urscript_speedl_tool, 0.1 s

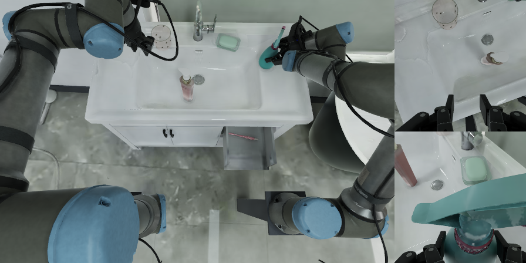R 346 839 636, -66 71 25, 36 0 93, 68. L -184 611 477, 6 99 16, 94 0 -34, 40. Camera 884, 1 96 29, 100 -1 0

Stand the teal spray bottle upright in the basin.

speedl(in_tool([0.130, -0.037, -0.085, 0.00, 0.00, 0.00]), a=5) # right
rq_move(175) # right
speedl(in_tool([0.000, 0.000, 0.000, 0.00, 0.00, 0.00]), a=5) # left
rq_move(138) # left
